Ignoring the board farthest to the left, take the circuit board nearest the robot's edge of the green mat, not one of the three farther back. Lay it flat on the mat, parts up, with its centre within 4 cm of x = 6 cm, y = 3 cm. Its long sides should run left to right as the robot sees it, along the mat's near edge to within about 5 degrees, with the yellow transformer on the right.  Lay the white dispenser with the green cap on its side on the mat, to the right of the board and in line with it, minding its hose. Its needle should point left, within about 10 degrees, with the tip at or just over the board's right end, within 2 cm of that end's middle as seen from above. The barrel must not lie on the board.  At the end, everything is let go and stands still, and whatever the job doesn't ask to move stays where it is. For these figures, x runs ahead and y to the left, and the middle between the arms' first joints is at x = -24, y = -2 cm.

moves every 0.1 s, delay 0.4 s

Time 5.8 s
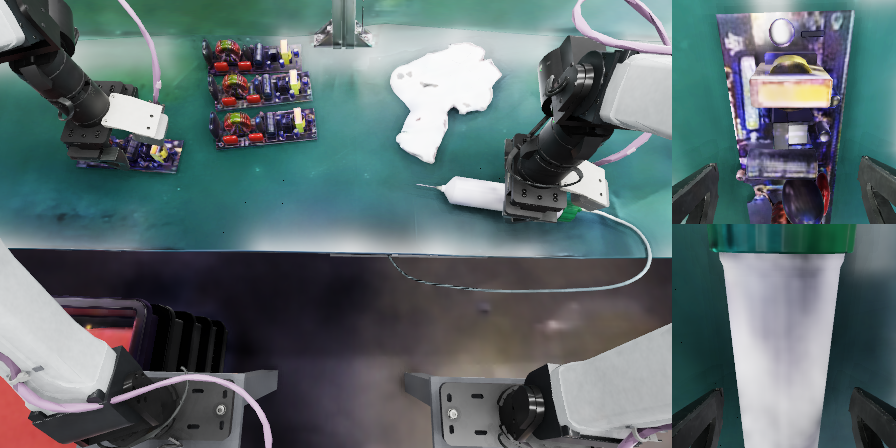C571 R565638304502600497481498402066 L414637331502600499494499400073

R499505503502501503493 L500509497499501502493
R499503503501501503493 L500506498500501502493
R499502503501501503493 L500506498499501502493
R499501502501501503493 L500505498499501502493
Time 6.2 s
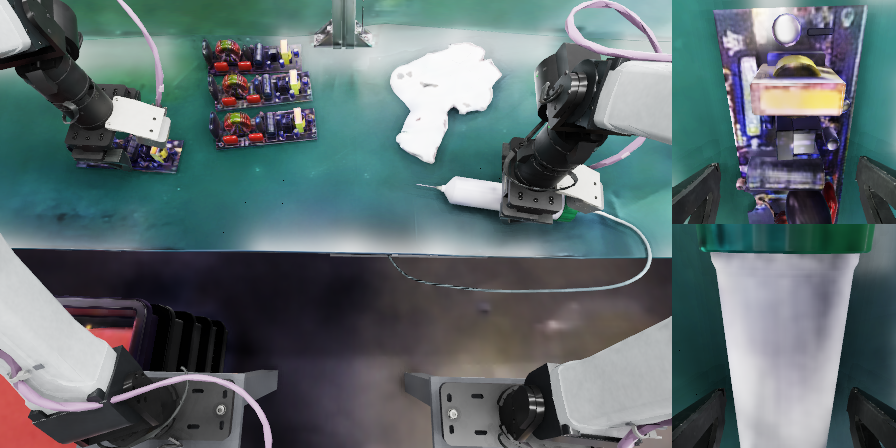C571 R565640304502600498481498402062 L414639332502600499494499400070

R499500503501501503493 L500505497499501502493
R499500503502501503493 L500504497499500502493
R500500503501501502493 L500504497500500502493
R500500502501501502493 L500503498500500501493
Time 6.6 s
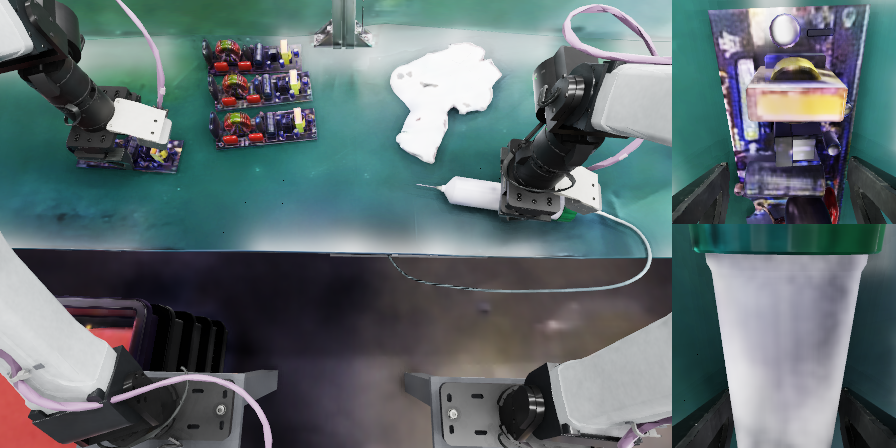C571 R565641304502600498481498402051 L414640332502600499494499400059

R499500501501500501493 L500501499500500501493
R500500502501500501493 L499501498499500501493
R500500502501500500495 L500501497499500500493
R500500501500500500495 L500501497499499500493
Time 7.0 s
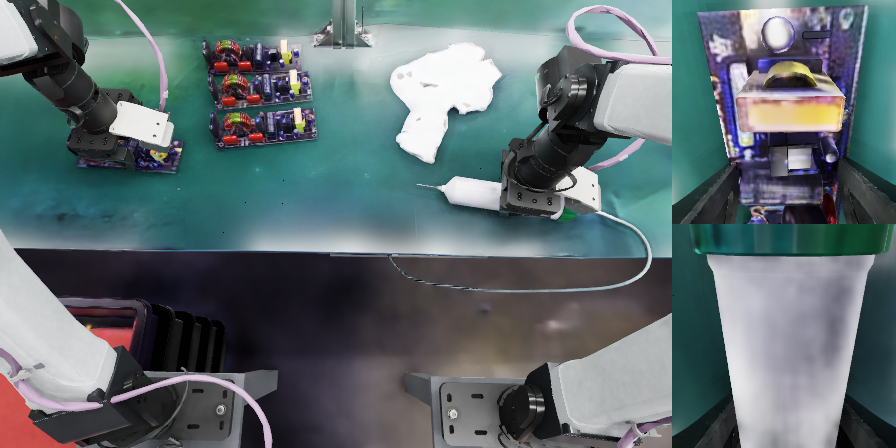C571 R565641305500600498480498402042 L414641331501600499493499400050

R500500501500500500507 L500501497499499500493
L500501497499499500493
L500501497499500500493
L500501496499500500495
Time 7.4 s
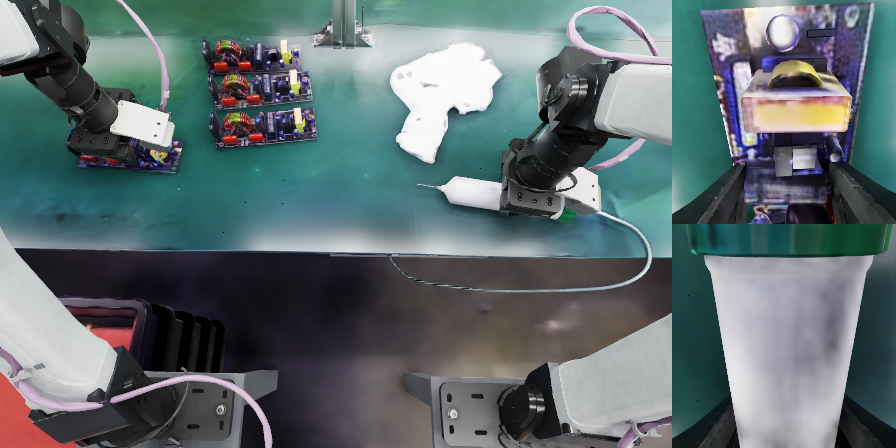C571 R565642305500600498480498402041 L414641332500600499492499400041

R500497501 L502492493499499500507
R500494501 L503483490
R499490501 L513476482
R497486501 L522468475
